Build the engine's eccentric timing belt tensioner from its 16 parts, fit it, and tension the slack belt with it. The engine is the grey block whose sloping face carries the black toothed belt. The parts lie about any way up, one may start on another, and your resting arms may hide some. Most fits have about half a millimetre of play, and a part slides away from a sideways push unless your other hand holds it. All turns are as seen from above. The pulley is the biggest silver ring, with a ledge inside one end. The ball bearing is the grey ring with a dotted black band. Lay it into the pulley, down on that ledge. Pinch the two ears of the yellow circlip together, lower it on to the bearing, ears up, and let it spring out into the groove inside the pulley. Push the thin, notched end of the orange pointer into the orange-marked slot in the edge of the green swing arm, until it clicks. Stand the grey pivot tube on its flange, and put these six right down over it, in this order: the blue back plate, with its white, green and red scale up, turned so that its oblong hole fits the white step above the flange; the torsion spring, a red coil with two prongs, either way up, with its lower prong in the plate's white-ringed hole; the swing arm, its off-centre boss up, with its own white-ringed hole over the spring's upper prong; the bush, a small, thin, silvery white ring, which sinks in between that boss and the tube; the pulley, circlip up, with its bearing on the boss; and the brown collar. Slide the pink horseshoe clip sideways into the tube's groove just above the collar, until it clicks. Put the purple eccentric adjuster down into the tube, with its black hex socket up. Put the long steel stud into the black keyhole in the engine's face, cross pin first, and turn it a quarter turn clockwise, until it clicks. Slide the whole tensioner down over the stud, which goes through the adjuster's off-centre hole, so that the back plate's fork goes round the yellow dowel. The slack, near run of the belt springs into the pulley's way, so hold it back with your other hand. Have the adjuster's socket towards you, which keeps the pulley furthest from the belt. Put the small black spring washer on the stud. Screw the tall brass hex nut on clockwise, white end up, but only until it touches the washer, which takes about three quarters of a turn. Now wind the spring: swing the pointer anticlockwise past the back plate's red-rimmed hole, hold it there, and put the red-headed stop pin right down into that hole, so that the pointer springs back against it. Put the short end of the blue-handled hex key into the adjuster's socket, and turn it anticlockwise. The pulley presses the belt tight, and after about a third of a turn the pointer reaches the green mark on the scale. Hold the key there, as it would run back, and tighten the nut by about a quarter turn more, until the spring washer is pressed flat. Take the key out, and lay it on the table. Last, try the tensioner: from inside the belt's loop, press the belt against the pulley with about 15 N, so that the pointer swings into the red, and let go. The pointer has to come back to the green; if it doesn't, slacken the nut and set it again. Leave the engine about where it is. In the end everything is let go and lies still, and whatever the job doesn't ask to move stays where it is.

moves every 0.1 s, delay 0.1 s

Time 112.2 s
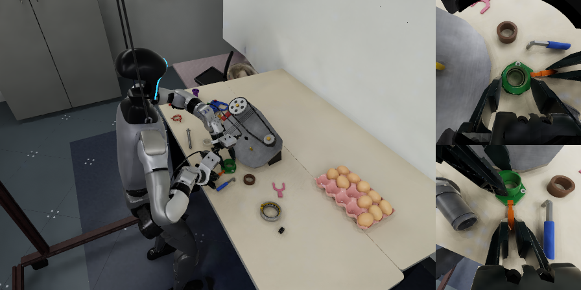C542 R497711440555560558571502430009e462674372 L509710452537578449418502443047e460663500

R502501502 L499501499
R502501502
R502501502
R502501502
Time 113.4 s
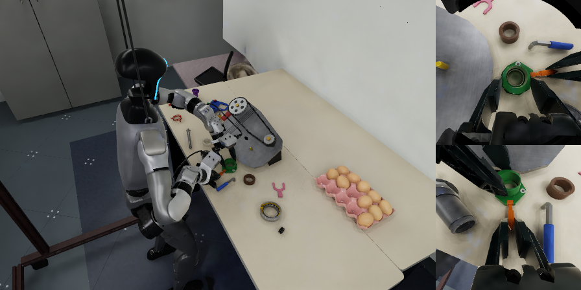C542 R498711441556560557571501430009e464674373 L510710453539578450418504442047e460663500

R501501502 L497501498
R501501502 L497501498
R501501502 L497501498
R501500502 L497501498
R501500502 L497501498
R501501502 L497501498
R501501502 L497501498
R501501502 L497501498
R501500502 L498501498
R501501502 L498500498
R501501503500499501491 L497501498
R501501504 L497501498
R502501504 L497500497
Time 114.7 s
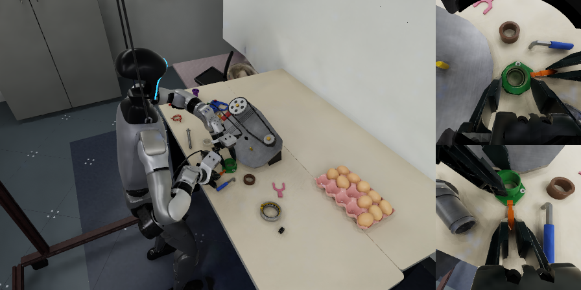C542 R498711441556560557571501430009e464674373 L510710453539578450419504442047e460663500

R502500504501498500491 L497501496
R502500504 L496501496
R503500505 L496501495
R503501505 L495501495
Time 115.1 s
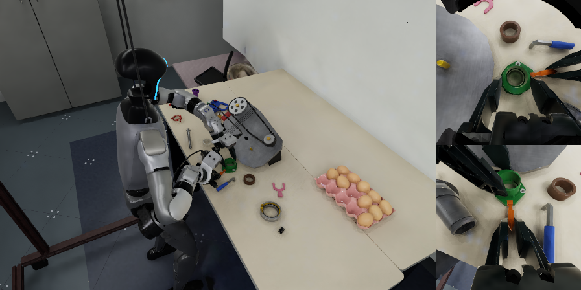C542 R499711441555560558572502431010e465674373 L510710453539578451419504442047e460663500

R504501505 L495501495
R503501503
R503501503
R502501503
